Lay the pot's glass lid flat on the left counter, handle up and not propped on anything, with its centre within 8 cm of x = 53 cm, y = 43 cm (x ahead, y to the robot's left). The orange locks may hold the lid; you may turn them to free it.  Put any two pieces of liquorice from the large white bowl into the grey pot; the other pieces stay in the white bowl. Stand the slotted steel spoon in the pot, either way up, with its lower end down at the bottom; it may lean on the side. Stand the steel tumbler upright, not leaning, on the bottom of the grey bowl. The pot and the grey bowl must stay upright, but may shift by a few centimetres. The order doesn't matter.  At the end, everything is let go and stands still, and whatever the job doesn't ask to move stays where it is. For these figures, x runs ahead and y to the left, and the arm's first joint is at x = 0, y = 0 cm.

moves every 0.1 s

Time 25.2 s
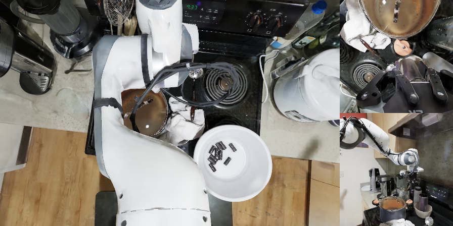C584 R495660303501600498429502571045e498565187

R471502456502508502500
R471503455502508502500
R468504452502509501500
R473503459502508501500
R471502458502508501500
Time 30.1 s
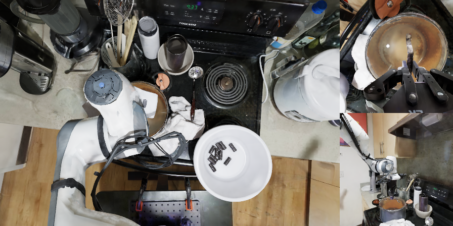C584 R471673271500600500443500582013e491553166

R501501500499500500487
R501501500499500500487
R501501500499500500487
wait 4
R501486500
R501471500
R497447501
R491425503
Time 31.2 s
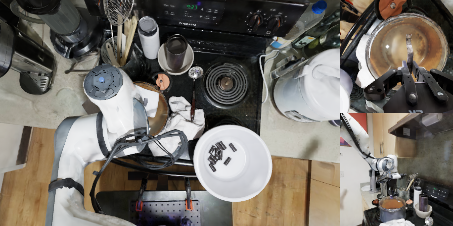C584 R471669270500600496443503582013e491553165

R474429505503500500490
R460442505504500501490
R449461505504500500490
R458478505503501500490
R457488506503502500490
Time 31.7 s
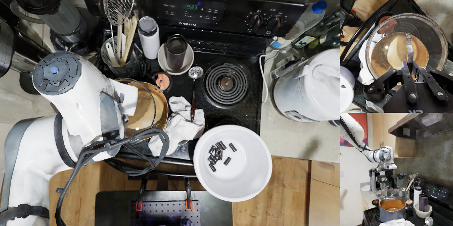C584 R459654269500600497441502581013e490551160

R457494509502503500490
R452496511502503500490
R457496512503503500490
R455497513503503500490
R453497514503503499490
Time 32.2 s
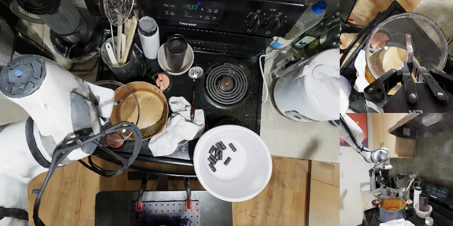C584 R445656268499600496441502581013e487552163

R449497515503503499490
R456496516504503499490
R455496515504503499490
R454496515504503499490
R450497515504503499490
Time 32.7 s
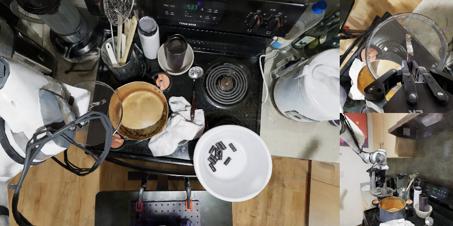C584 R430658268499600496442502581013e484554168

R456496515504502499490
R454497515503502499490
R452498515503503499490
R448498515503503499490
R454497514503503499490
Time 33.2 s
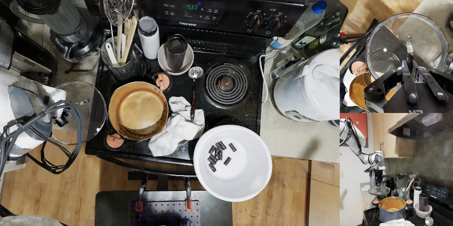C584 R416660269499600496441502581013e480558174

R453500513503503499490
R452502513504503499490
R448504513504503499490
R454503513504502499490
R454507512503502499490
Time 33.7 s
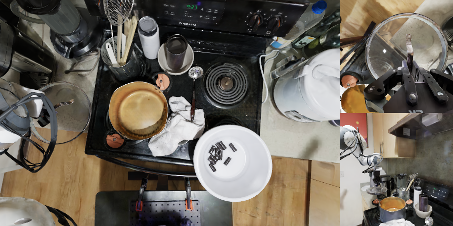C584 R401664269500600497441502581013e474563181

R454511513503503500490
R452515513503503500490
R458512513503503500490
R460518513504503500490
R463524513504503500490
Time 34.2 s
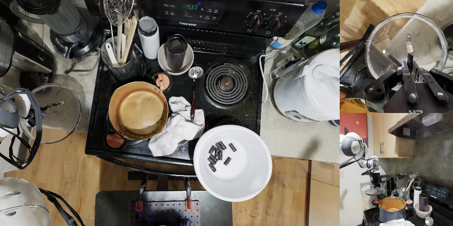C584 R389672269500600496441504581013e468570187

R463530513504503500490
R467524513505503501490
R472529514505503501490
R477532514505503501490
R481537514506503501490
